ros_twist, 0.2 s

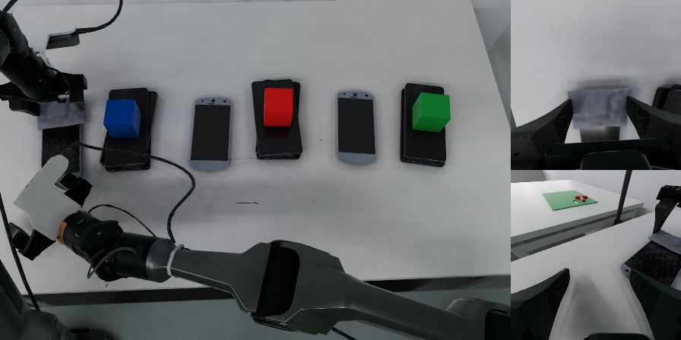R 235 368 22, 47 75 -47, 85 -53 0, 93. L 429 362 22, 6 0 -100, 14 -99 1, 81. Camera -13 11 728, 40 -2 -92, -2 -100 1

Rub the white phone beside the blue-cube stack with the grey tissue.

right_twist: {linear: {x: -0.001, y: 0.003, z: 0.001}, angular: {x: 0.00, y: 0.00, z: 0.00}}
right_gripper: {position: 0.094}
left_twist: {linear: {x: -0.040, y: -0.007, z: -0.012}, angular: {x: 0.00, y: 0.00, z: 0.00}}
left_gripper: {position: 0.077}
